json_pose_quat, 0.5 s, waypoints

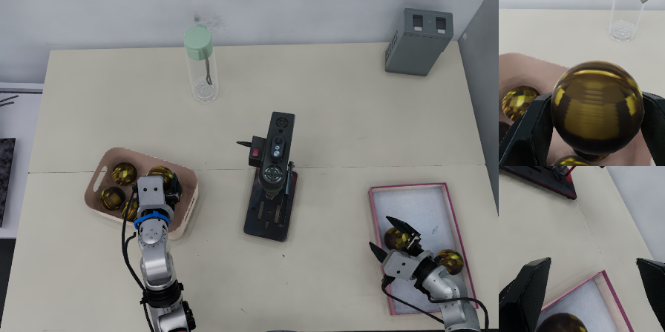R 311 -228 115, 73 59 -35, 63 -37 69, 68. L 412 254 145, 92 8 -39, 9 -100 1, 57. Camera 55 58 1079, 39 0 -92, 3 -100 1
{"right": {"position": [0.311, -0.228, 0.115], "rotation": [0.041, 0.602, 0.560, 0.568], "gripper": 0.068}, "left": {"position": [0.412, 0.254, 0.145], "rotation": [0.019, -0.832, -0.040, -0.553], "gripper": 0.057}}

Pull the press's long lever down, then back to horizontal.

{"right": {"position": [0.301, -0.282, 0.084], "rotation": [0.014, 0.727, 0.453, 0.516], "gripper": 0.069}, "left": {"position": [0.438, 0.315, 0.084], "rotation": [0.079, -0.883, -0.167, -0.431], "gripper": 0.050}}
